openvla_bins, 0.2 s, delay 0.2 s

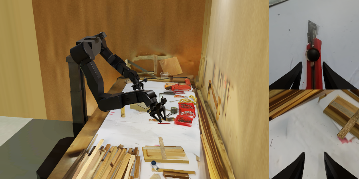R 166 181 1548, 47 85 -23, -73 23 -64, 37. L 55 29 2199, 42 90 10, -45 30 -84, 38. Camera 807, 0 -94 -34

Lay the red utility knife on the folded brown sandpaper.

128 128 128 128 128 128 97 128 114 108 127 134 131 0
